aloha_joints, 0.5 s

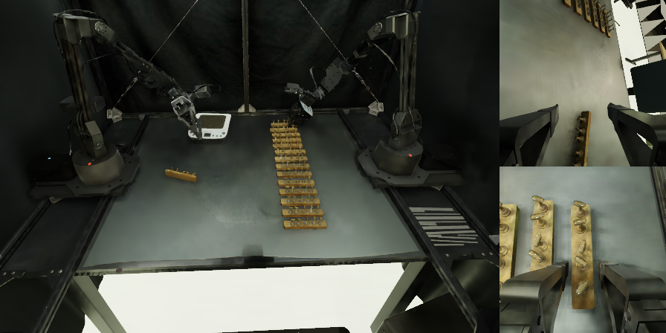R joints -63 20 29 65 38 -114, 321 -174 13, 2 64 -76, 100 -4 0, 28. L joints 52 10 37 -58 79 78, 99 171 104, -69 -53 -50, -64 12 76, 50. Camera -696 24 588, 79 -3 -62, -4 -100 -1
[0.904, 0.166, 0.644, -1.010, 1.377, 1.365, 0.92, -1.108, 0.356, 0.514, 1.133, 0.659, -1.983, 0.51]

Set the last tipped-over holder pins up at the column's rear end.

[0.766, -0.128, 0.895, -0.903, 1.064, 1.483, 0.95, -1.114, 0.116, 0.617, 0.970, 0.730, -1.800, 0.50]
